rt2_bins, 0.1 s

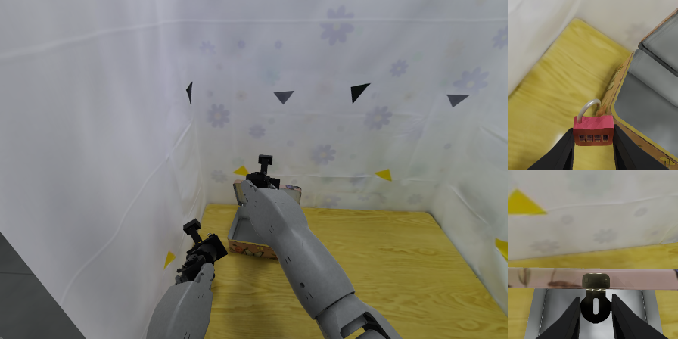R 837 22 244, 77 -14 -62, -18 -98 0, 25. L 703 197 125, 87 -1 -50, 24 -87 43, 31. Base. Camera 152 61 776, 83 0 -55, 0 -100 0

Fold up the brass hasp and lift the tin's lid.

0 128 128 128 128 128 128 190 128 128 128 128 128 128 200 128 128 128
